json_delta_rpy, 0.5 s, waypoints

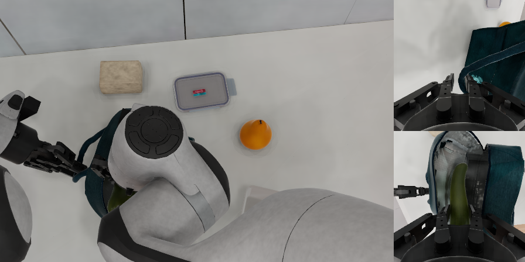R 334 121 179, 10 22 -97, -32 -91 -24, 37. L 399 241 80, -28 -65 -70, -11 -71 70, 24. Camera 99 20 1017, 35 -4 -93, -11 -99 0

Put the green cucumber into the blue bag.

{"right": {"position": {"x": 4.4, "y": -13.3, "z": -92.3}, "rotation": {"roll": -0.1, "pitch": 0.5, "yaw": 1.5}, "grip": 0.00}, "left": {"position": {"x": 0.1, "y": 0.2, "z": -0.1}}}
